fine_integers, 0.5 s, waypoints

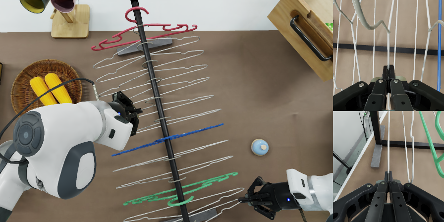R 288 -243 135, -23 73 -64, 96 29 0, 3. L 572 91 232, 24 -38 -89, -95 -30 -13, 3. Camera 467 2 874, 16 0 -99, -2 -100 0
28782,-24331,13500,-14000,-18938,-6550,307,57174,9145,23210,23201,-17506,6511,313

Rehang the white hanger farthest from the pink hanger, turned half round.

28895,-24620,15344,-13954,-18919,-6519,17,57864,7855,21210,23107,-17350,6877,39
